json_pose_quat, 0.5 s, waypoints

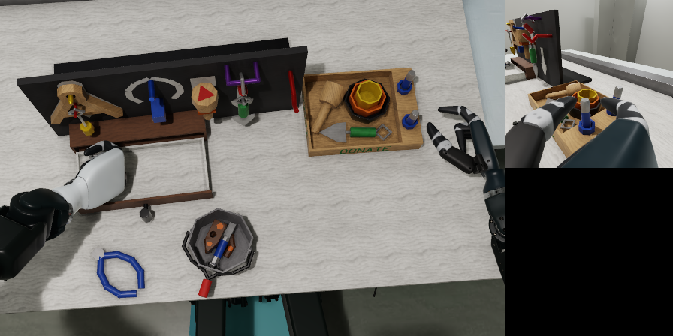R 573 -324 128, 65 76 -1, 76 -65 3, 28, tips -6 69 200, 0 114 197, -12 80 139, -35 88 135, -57 99 133. L 537 293 46, 50 36 -79, 31 -92 -22, 29, tips -16 82 184, -7 164 173, 5 111 123, 28 117 119, 51 127 115. Camera 150 28 1231, 30 -2 -95, -6 -100 0
{"right": {"position": [0.573, -0.324, 0.128], "rotation": [0.285, -0.641, -0.306, -0.644], "gripper": 0.028, "thumb": [-0.006, 0.069, 0.200], "index": [0.000, 0.114, 0.197], "middle": [-0.012, 0.080, 0.139], "ring": [-0.035, 0.088, 0.135], "little": [-0.057, 0.099, 0.133]}, "left": {"position": [0.537, 0.293, 0.046], "rotation": [0.154, -0.938, -0.120, -0.286], "gripper": 0.029, "thumb": [-0.016, 0.082, 0.184], "index": [-0.007, 0.164, 0.173], "middle": [0.005, 0.111, 0.123], "ring": [0.028, 0.117, 0.119], "little": [0.051, 0.127, 0.115]}}

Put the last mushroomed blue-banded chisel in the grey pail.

{"right": {"rotation": [0.285, -0.640, -0.305, -0.644], "gripper": 0.034, "thumb": [-0.007, 0.070, 0.200]}, "left": {"position": [0.539, 0.294, 0.041], "rotation": [0.158, -0.939, -0.113, -0.285], "gripper": 0.000, "thumb": [-0.015, 0.091, 0.186], "index": [-0.007, 0.158, 0.172]}}
